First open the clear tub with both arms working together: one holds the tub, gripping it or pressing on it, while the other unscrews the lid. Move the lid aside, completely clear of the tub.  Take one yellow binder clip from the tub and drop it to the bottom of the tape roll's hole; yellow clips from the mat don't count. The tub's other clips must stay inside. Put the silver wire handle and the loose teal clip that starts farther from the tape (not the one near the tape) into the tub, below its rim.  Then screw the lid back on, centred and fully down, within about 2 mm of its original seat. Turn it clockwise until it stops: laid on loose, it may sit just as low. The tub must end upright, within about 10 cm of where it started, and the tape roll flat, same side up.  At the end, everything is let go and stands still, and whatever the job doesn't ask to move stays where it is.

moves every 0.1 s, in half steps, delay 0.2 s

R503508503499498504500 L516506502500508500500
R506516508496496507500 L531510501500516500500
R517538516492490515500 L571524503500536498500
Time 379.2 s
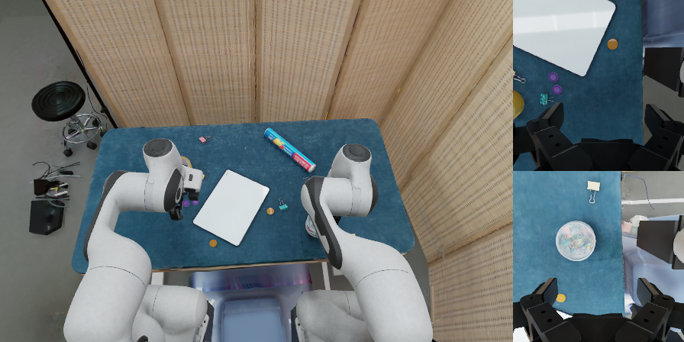C560 R564744353499600496496496400085e559654239 L441742359499600497494497400085e434655242

R523558524488484524500 L604536504499554498500
R525580533484480531500 L635552504497568495500
R526592539481478537500 L651564504495574495500
R526594545481478537500 L655570505493578496500
R525592549481478537500 L655572507493578496500
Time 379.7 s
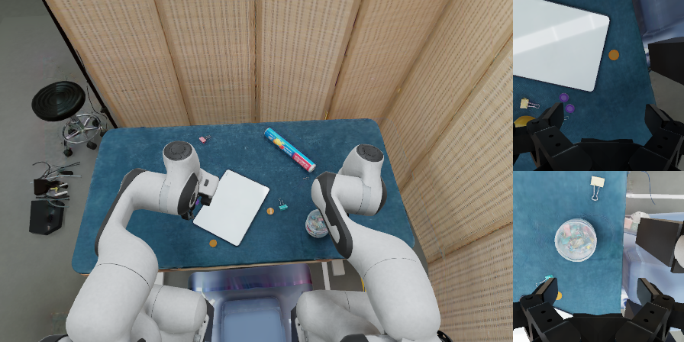C560 R568749355490599493504493400085e562652245 L455744359497600500468500405085e432654245

R527590552483478537500 L654570508493578496500
R527590552485478537500 L656564511493578496500
R529590552487478538500 L657560513491578496500
R529590550487478538500 L659558514491578496500
R529588548487478538500 L661560514490578498500
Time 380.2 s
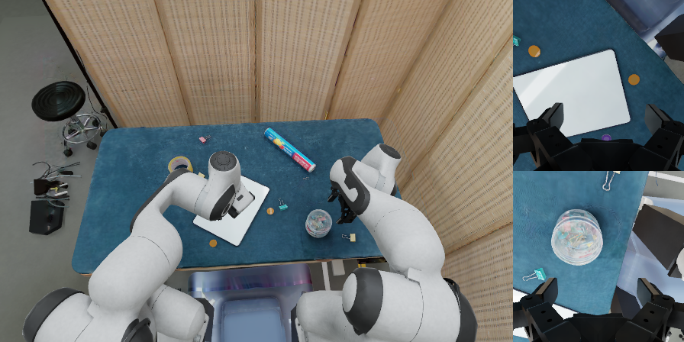C560 R574764361469593483519488403085e567648270 L482754360498600502427500432085e432650259

R529588548487478538500 L661562514490578498500
R531588549489478538500 L663564515492578498500
R534590547488478540500 L661566516492580498500
R536592546490480543500 L658566518494580501500
R538592546492482543500 L656566519496580501500
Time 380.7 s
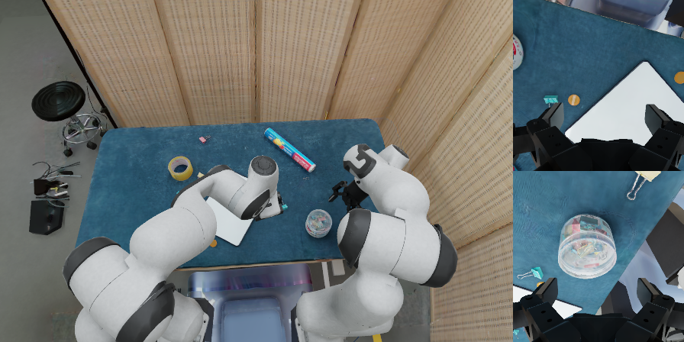C560 R580778367452583473534490407085e570652298 L510763361500600501403500476085e441647278

R536592546492482541500 L655566523497580503500
R530590544494484542500 L655568523497580503500
R512582536495486536500 L647570523499576504500
R496576526497490530500 L638574523500570502500
R475564510499494520500 L624578522500564502500
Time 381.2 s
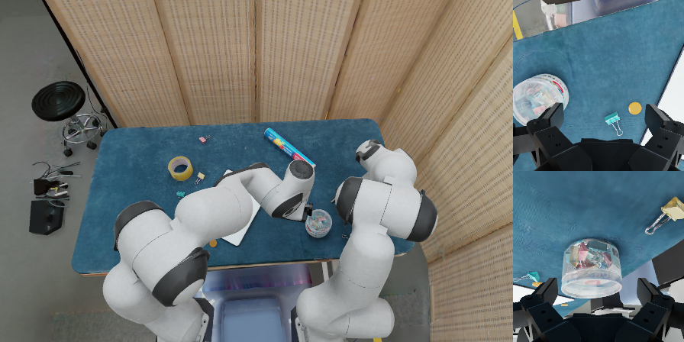C560 R587793372437569464546495411085e576665323 L538772362501600500403501525085e456651297

R459552498499496514500 L612582521500558502500
R451542490500498510500 L603582519500554502500
R450538486502500507500 L599580518500550502500
R458534486 L581566515500540502500
R463532483 L564554515501532502500
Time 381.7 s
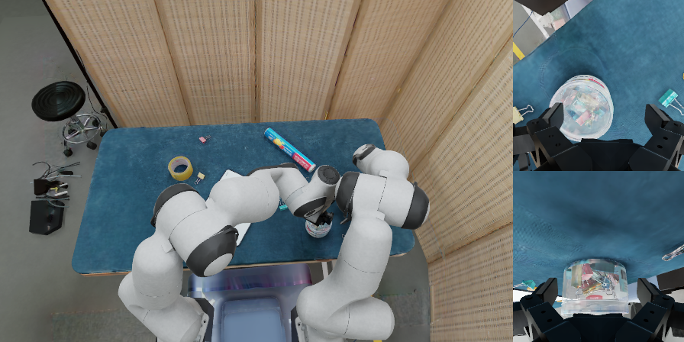C560 R583803373433562460550498413085e579675332 L558783363500600499419501558085e469661311

R474522488 L542536514501522502500
R481516493 L524522512501514502500
R486512497 L512512509501508502500
R486510499 L504508507501506502500
R486510497 L502508507501506502500
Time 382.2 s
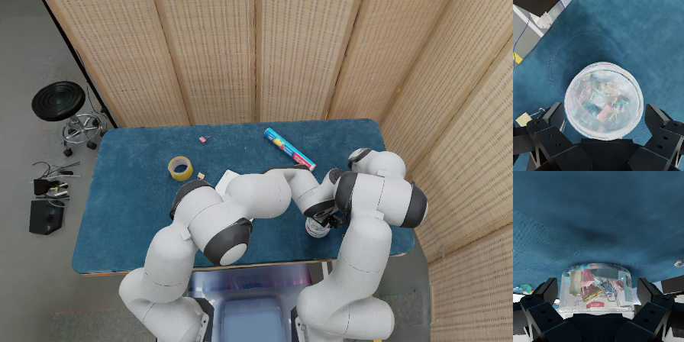C560 R580806371432562460550498413085e578675333 L567790364501600499428501569085e476668317

R486510497 L501510504501506502500
R488508497 L501510504501506502500
R492506498 L501510502
R496504499 L501508502
L502504500
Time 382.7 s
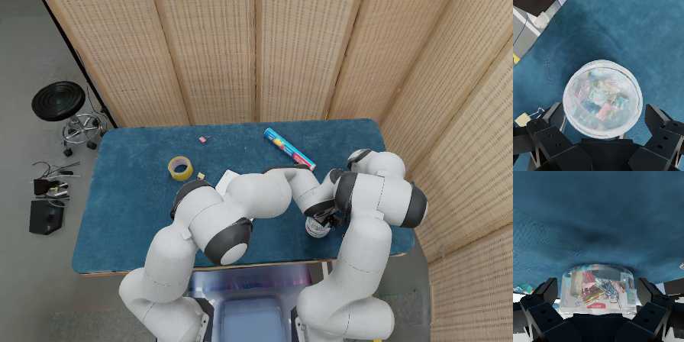C560 R578807371431562461549500413085e578675333 L568790365500600500430500571085e476668317

hold
hold
hold
hold
hold
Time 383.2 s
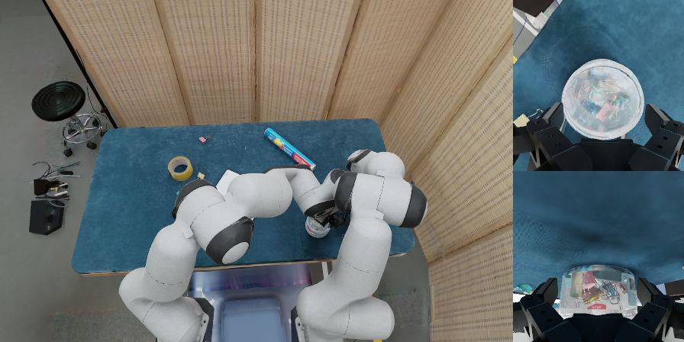C560 R578807370431561461549500413085e578675333 L568792365500600500430500572085e477669318

hold
R500500500 L498500500
R498498500 L498504500
R495498497 L497510497
R491496494 L497518497
R488494491 L497524497
R486492488 L497528495
R484490488 L499528498
R484490488 L500528498
R484488490 L502526500
R486486490 L503526503
R486484490 L503524503502490499500
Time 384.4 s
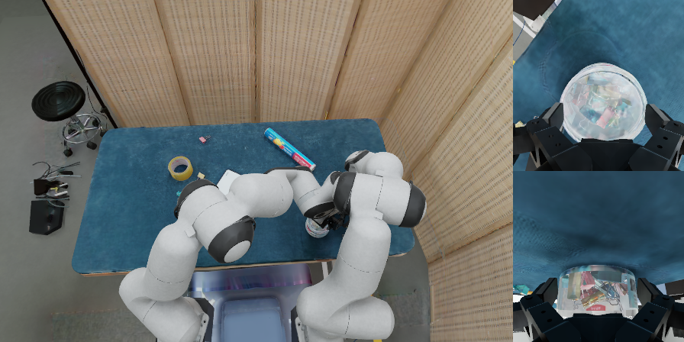C560 R576808369431561460550500413085e578675333 L567795364499600499431500572085e478671319

R487482493 L503522503502486499500
R489482493 L503520505502476499500
R491482494 L503524503502468499500
R491482494 L502526500500454498500
R491482494 L500528498500444498500
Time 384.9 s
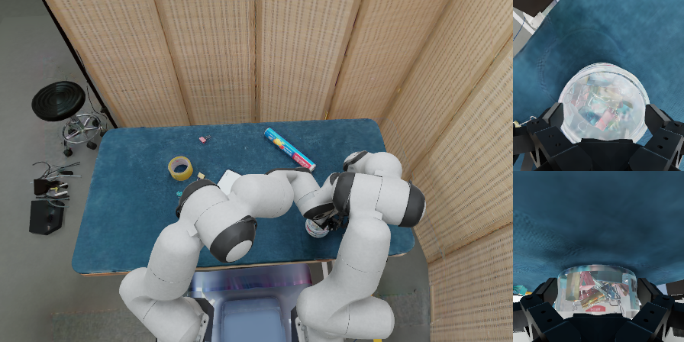C560 R575809368431561460550499413085e577675333 L568797365499600499427500569085e479671319

R491482494 L499530498500430498500
R489482493 L499532496499418498500
R490482491 L497532495499402496500
R490482491 L496530493497388495500
R488482491 L496528491497374495500
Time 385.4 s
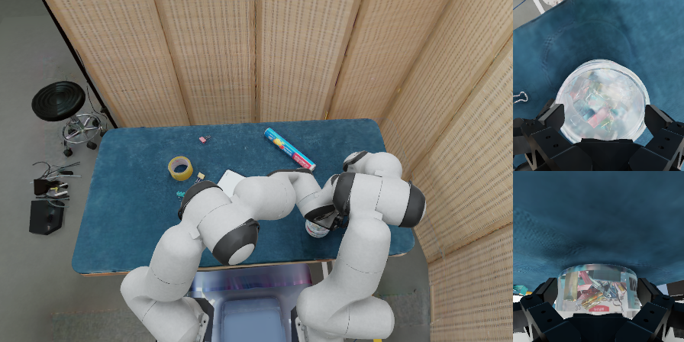C560 R574808368431561461549500413085e577674333 L568797365498600502408498539085e480671318

R488484491 L495524488495364495500
R488484491 L495520488498354493500
R488484491 L497518489498348493500
R487486493 L495514488499344494500
R489486493 L494512490499344494500
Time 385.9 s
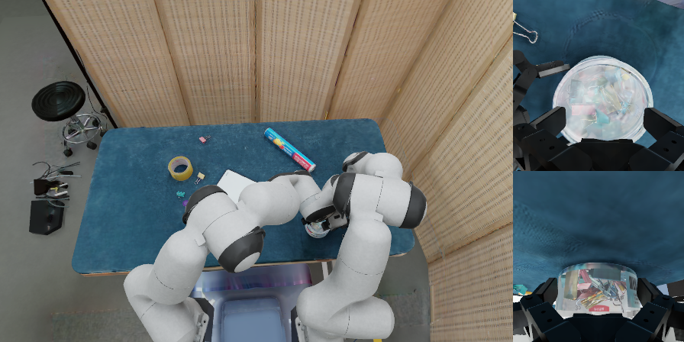C560 R574808368432563462549500413085e577673331 L567799365497600501408498462085e483672314

R489488495 L494506490499360494500
R491490496 L494500490499378494500
R501490502 L492490492498414491500
R510492509 L490480491498442491500
R529492517499502498500 L468466488498456481500
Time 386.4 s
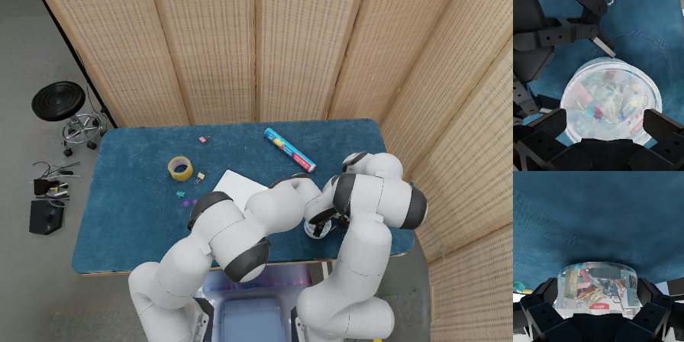C560 R573807367432562462549500413085e576672330 L567799365497600501468500405085e486671309

R547492528 L447456483498460473500
R556490526502508484500 L412458475498452458500
R560490523502512474500 L380462467498444448500
R554488513505518462500 L374480468497448452470
R545484501507520452500 L378496468497458460470
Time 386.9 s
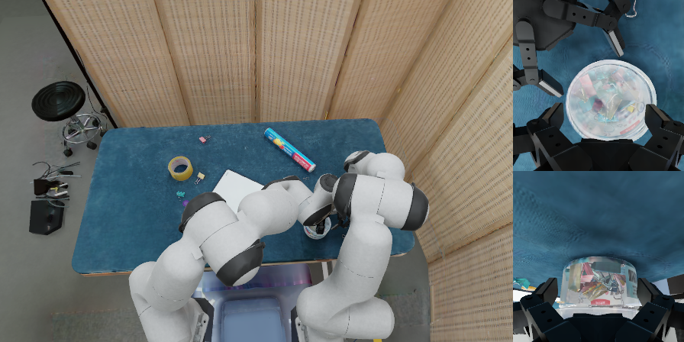C560 R575805369432564464548501412085e576670329 L565795365510599502494503400085e481666307

R536480488510522449470 L410512474498472475470
R527474482511524447470 L442522484499482485485
R526470479512526449471 L469520492502488492500
R527470480514528452486 L482514498501492496500
R527472482515526456500 L485510503501492496500
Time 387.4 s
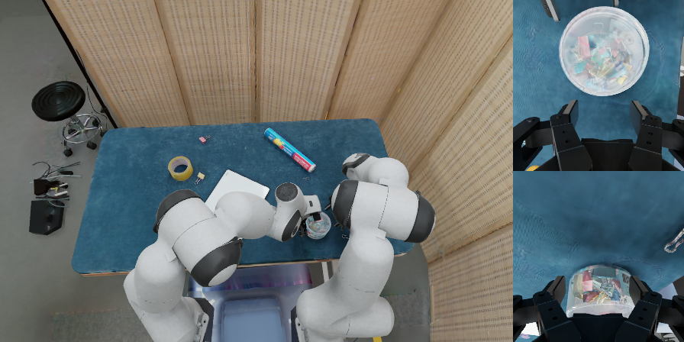C560 R581803370447581477534497406062e572661318 L551796361529596503513500401055e471659305

R527474484516526459500 L485508504501492496500
R520480486512520468500 L484508506501492496500
R511486488508514477500 L484508508501492496500
R510492494504508484500 L482508508500492498500
R512496501503504488500 L482508506502494499500
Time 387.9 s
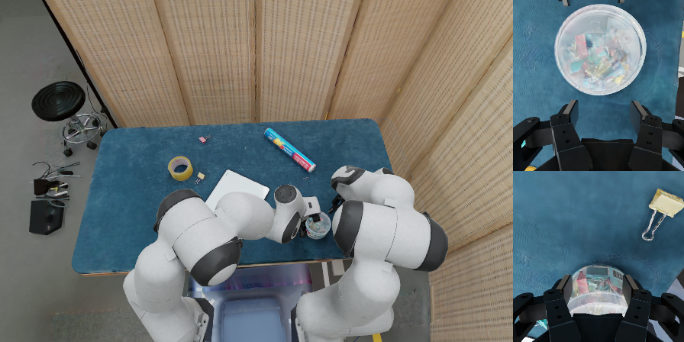C560 R582798367464593493519499402055e568652302 L551796360530595503514499401055e471659306

R517500506500504492500 L487506503
R520500509500502492500 L494502499
R522500511500502492500
R521500513500502492500 L502496499
R521500513499502494500 L502496500
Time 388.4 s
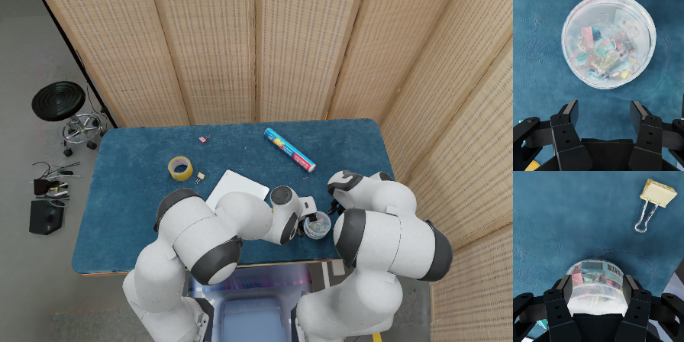C560 R581798365467594495517501402055e568651297 L548798361530595505517500401055e471659306

R520500513499502494500 L502496500
R518500512499502494500 L502496500
R514500512 L502496500
R508500510 L502496500
R504500509
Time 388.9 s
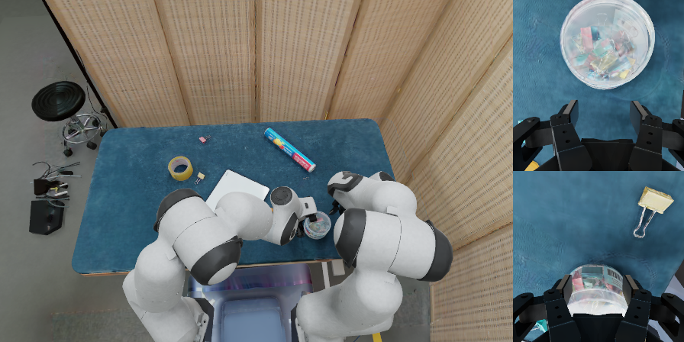C560 R582798365469595495516500401055e568651297 L548798361530595505517500401055e471659306

R503502505
R501504502
R500504500
R500504498
R500504498
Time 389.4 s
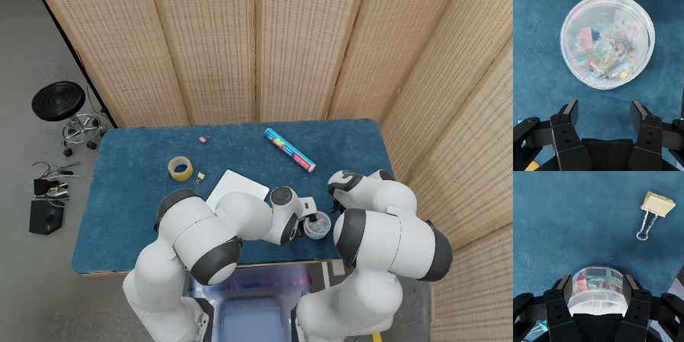C560 R583797366470595496516501401055e568651297 L548798361530595505517500401055e471659306

R500504498
R500504498
R500504498
R500504500
hold
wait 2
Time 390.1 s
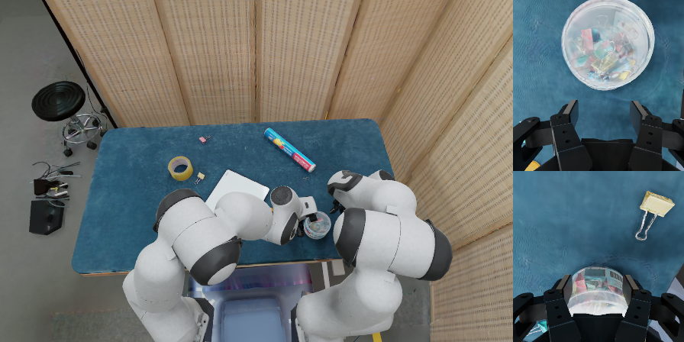C560 R583797366470595495516500401055e568651298 L549797361531595506517500401055e470659306

hold
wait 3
R497500497 L504502501
R495502497 L508504500
R491502496 L516506500
R485504492 L523508499
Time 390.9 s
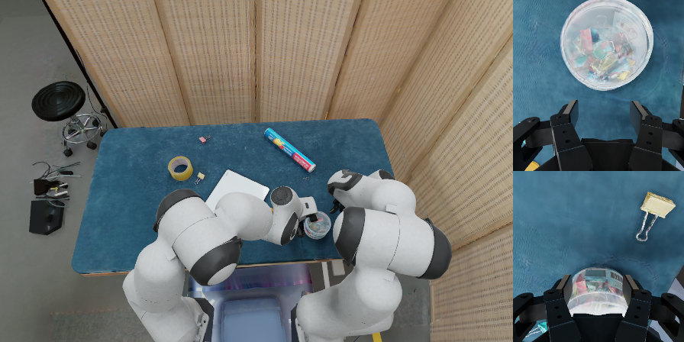C560 R583798366470595495516500401055e568651298 L549797360531595506517500401055e470659306

R481504491 L526510502
R478504490 L526512504
R474504490 L525514508
R472504489 L524518510
R472502489 L524520512
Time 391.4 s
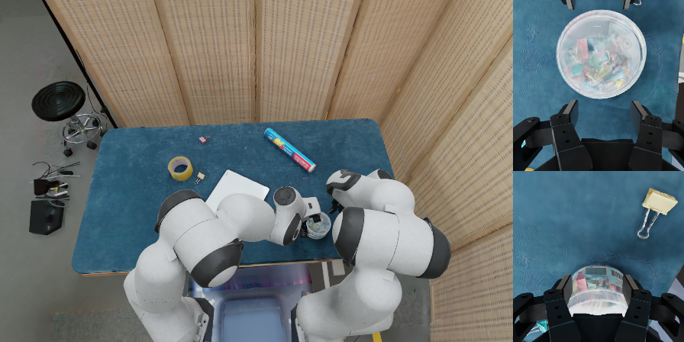C560 R582798366470595494517499401055e568651298 L552796360532595505516500401055e471659305

R472500489 L524520512
R476500490 L520520511
R480498491 L517520508
R480492489 L515512506
R480484489 L516506504
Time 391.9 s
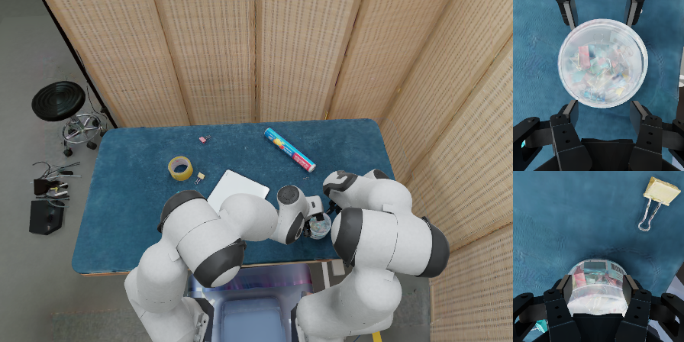C560 R579798366470595493517498402055e567651298 L555796360532595505517500401055e473660305

R480476487 L514496501
R481468485 L513488499
R483460484 L506482499
R484454482 L502478500
R484452482 L498472500
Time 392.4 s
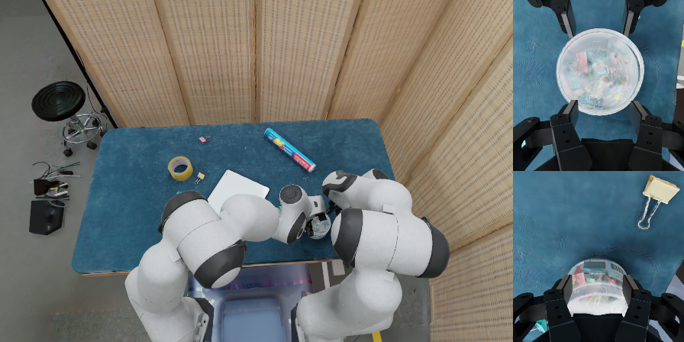C560 R579798366471595493517497401055e567651297 L557794360532595505517500401055e473660305

R486452482 L496470501
R487450485 L493466502
R491448487 L493464504
R494450490 L490466506
R496454491 L490472506
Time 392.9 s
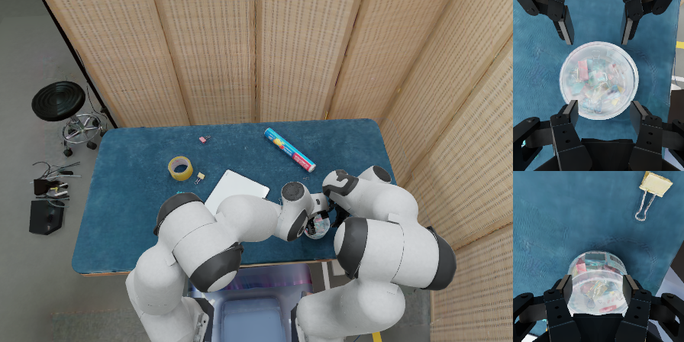C560 R578792366471595493517498401055e567649292 L557790360532595505517500401055e471658303

R497464489 L491482504
R497474489 L491492502
R497482489 L492500500
R497486487 L492504498
R497486487 L492504498
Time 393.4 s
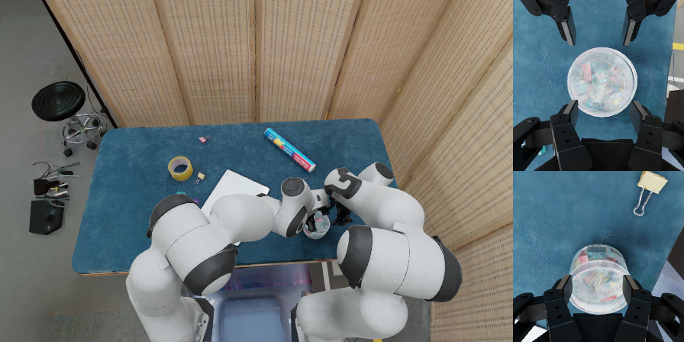C560 R577788366470595493517498401055e568648287 L557785361532595505517499401055e468657301

R497486487 L492504498
R497486487 L494502499
R495488488 L494502499
R494492492 L494502499
R495496497 L496502499
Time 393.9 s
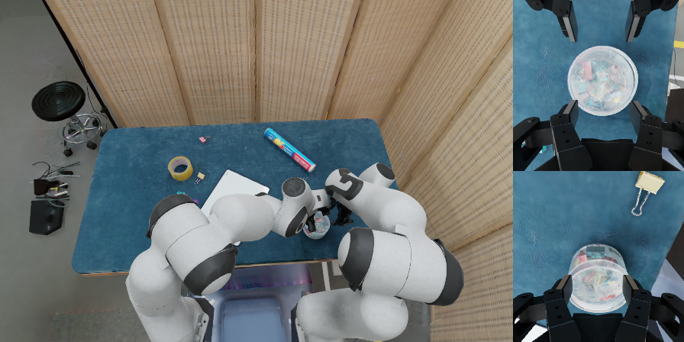C560 R578787365470595494516499401055e568648286 L557785361531595505517500401055e468657301

hold
R500504502
R503506503
R503506503
R503506503
